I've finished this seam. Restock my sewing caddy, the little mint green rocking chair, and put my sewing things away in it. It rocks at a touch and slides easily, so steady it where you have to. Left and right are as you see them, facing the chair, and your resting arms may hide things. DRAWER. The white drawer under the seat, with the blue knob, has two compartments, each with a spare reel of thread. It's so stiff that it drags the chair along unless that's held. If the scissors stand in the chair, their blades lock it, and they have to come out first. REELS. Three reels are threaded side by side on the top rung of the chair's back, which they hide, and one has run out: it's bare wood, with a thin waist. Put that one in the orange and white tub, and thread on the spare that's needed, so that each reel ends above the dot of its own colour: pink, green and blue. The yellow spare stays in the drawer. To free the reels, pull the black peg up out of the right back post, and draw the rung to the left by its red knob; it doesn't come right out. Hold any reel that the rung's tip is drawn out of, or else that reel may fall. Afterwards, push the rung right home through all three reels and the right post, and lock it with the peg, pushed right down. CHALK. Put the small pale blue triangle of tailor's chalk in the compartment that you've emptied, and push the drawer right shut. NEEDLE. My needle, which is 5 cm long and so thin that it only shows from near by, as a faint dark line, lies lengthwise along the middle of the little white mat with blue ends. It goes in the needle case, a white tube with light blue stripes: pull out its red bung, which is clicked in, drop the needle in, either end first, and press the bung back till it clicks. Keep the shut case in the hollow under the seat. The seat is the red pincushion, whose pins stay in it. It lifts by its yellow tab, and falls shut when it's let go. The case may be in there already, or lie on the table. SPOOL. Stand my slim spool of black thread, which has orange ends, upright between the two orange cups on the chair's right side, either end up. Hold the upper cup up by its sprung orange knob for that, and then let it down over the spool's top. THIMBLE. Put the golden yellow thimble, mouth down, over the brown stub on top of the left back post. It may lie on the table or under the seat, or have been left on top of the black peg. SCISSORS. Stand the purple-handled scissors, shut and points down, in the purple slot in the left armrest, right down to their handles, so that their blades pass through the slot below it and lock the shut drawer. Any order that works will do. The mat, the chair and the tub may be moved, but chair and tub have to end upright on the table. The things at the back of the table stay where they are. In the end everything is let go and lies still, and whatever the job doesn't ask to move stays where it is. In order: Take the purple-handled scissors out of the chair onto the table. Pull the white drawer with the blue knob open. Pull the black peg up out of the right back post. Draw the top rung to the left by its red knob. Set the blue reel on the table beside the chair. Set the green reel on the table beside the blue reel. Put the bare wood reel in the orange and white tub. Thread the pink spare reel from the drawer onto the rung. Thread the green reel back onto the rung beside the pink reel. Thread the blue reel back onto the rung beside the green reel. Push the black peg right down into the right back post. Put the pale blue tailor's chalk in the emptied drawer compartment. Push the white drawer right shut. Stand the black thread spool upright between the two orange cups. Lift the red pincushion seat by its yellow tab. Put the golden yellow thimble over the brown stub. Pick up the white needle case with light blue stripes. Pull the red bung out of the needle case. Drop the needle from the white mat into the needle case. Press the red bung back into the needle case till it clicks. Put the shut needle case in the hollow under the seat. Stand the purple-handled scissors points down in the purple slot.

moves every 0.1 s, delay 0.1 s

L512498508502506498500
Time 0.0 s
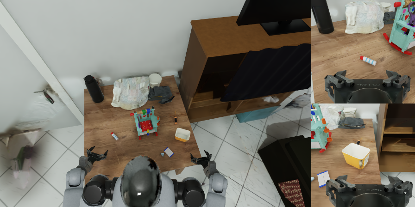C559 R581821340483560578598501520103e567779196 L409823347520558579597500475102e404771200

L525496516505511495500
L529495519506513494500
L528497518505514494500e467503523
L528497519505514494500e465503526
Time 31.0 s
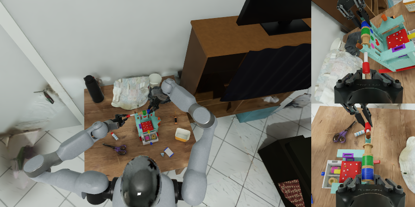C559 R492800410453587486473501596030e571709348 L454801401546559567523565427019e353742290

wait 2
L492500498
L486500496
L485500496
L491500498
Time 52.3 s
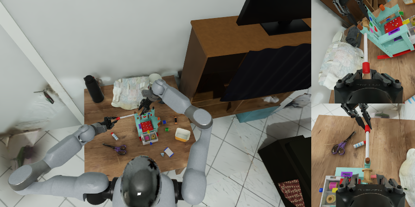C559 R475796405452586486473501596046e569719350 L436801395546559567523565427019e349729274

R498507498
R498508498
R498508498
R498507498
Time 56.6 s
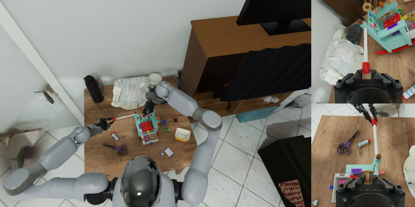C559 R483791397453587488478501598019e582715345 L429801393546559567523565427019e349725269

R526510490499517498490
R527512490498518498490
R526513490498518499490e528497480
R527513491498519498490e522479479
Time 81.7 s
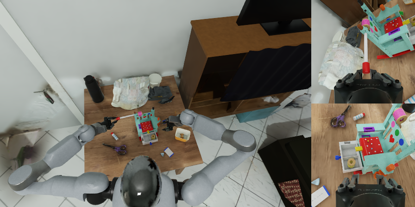C559 R519815385449585516500481598044e616716318 L435801395546559567523565427019e349729274

R519532510493500500500
R520533511493500500500e495520511
R521533511494500499500e494522511
R517529510495500499500
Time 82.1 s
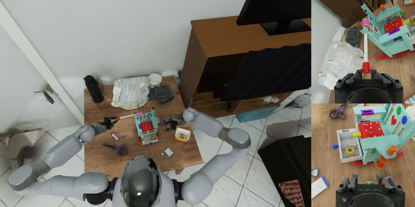C559 R526827389449586508499490600044e613721322 L435801395546559567523565427019e349729274

R514524509496500500500
R512520507496500500500
R509513504
R506511503
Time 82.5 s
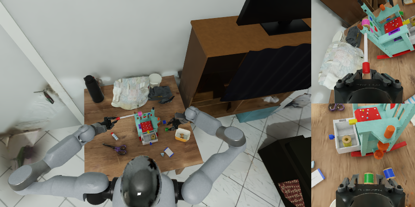C559 R530835392449586503499495600044e611726326 L435801395546559567523565427019e349729274

R506511502498500500500
R507512501
R506510502498500499500
R505509500
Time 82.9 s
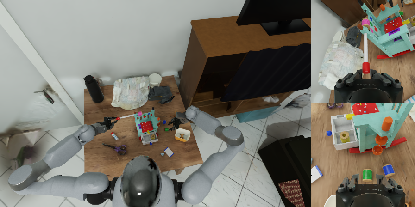C559 R532838394449586502499497600044e609728327 L435801395546559567523565427019e349729274

R504508500
R505509500498500500500
R504509500
R504508500
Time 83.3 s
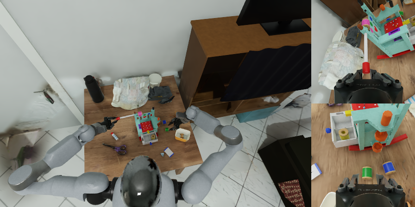C559 R533840394449586501498498600044e608729328 L435801395546559567523565427019e349729274

R502505499
R502503499
R501503498
R501503498
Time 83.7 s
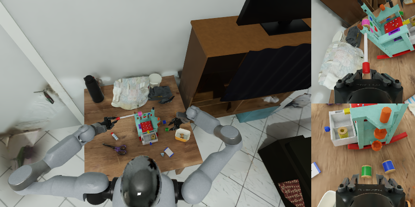C559 R534841395449586500498499600044e608729328 L435801395546559567523565427019e349729274

R501503498
R501502499
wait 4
R496507499
R493512499499500500500
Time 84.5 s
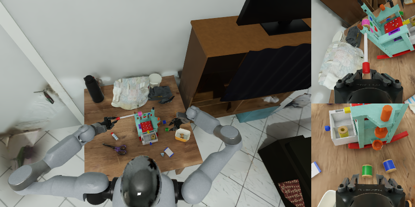C559 R534842395449586500499499600044e608730329 L435801395546559567523565427019e349729274

R492514499
R496508501
R496506501
R496505501
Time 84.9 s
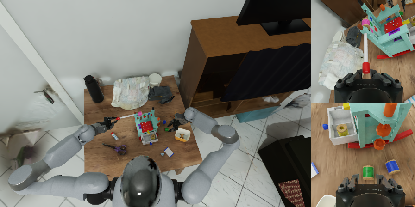C559 R532846394449586499498500600044e606732331 L435801395546559567523565427019e349729274

R495506500
R496505501
R496505501
R497504501500501500500
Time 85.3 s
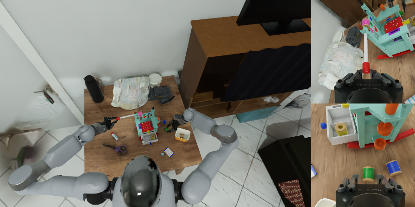C559 R530849394449586499498500600044e605733332 L435801395546559567523565427019e349729274

R497504501
R498503501500501500460
R498501501501501500460
R499500502501500500467
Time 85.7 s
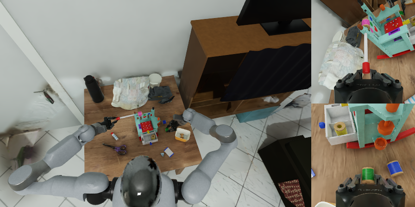C559 R529851394449586499499500600032e604734332 L435801395546559567523565427019e349729274

R499499501500500500472
R500499501500500500472
R500499501500500500472
hold
R499481499
R497462497
R491448493500498501490
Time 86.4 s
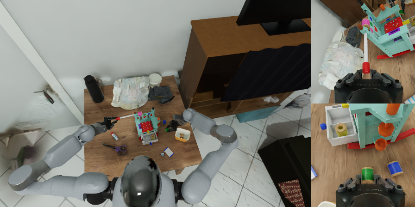C559 R529847393450586499499501600030e605732331 L435801395546559567523565427019e349729274

R487447487500496501490
R485448484500495500490e512485486
R485448484500495500490e511488487
R480449490500495501490
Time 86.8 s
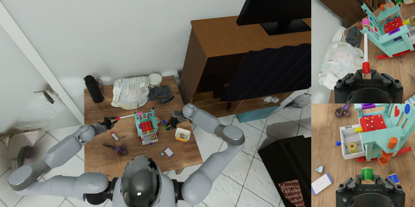C559 R526827388450587496495502600030e609724327 L435801395546559567523565427019e349729274

R478453495500495501490
R477462499501496501490
R479469502501496500490
R479475504501496500490
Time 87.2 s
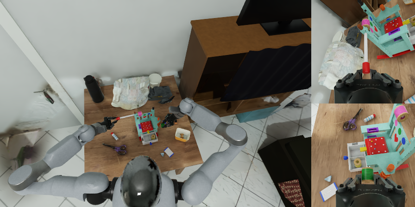C559 R518811386450586493489502599030e609718327 L435801395546559567523565427019e349729274

R478476508501496501490e489498511
R478478511501497501490e486500513
R476480513501497500490
R474481513500497500490
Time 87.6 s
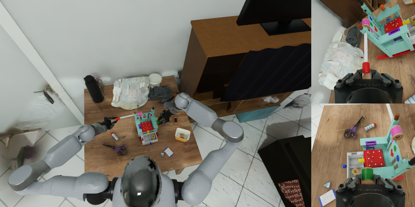C559 R509802389450586491484501599030e603716331 L435801395546559567523565427019e349729274

R474479515501497501490
R475479515501497500490
R474479515501497500490
R473479515501497501490e476497515
